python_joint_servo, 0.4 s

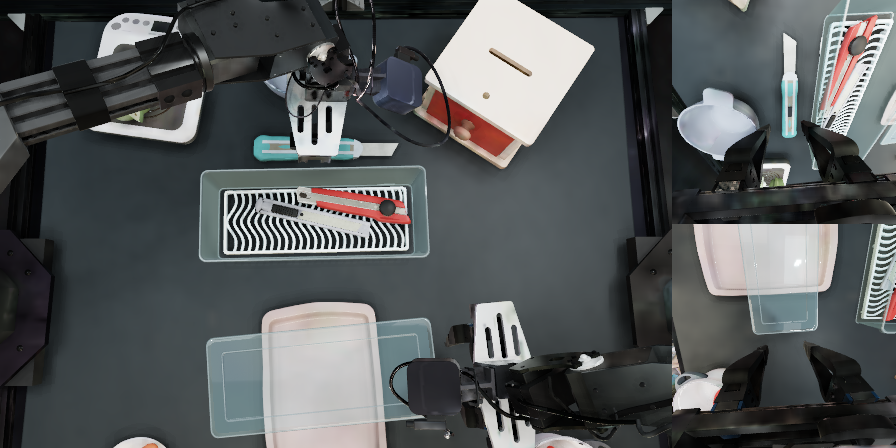R joints 15 -2 44 -8 33 16, -72 -140 60, -3 30 -95, 100 9 -1, 53. L joints 27 33 -15 2 75 27, 230 37 67, -1 1 -100, -100 -1 1, 46. Camera -1 -1 697, 16 1 -99, 0 -100 -1
right.servo_j([0.266, -0.042, 0.760, -0.138, 0.569, 0.284])
right.gripper.move(0.053)
left.servo_j([0.463, 0.572, -0.266, 0.033, 1.304, 0.478])
left.gripper.move(0.046)

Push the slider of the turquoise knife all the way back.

right.gripper.move(0.054)
left.servo_j([0.449, 0.602, -0.225, 0.033, 1.234, 0.476])
left.gripper.move(0.000)
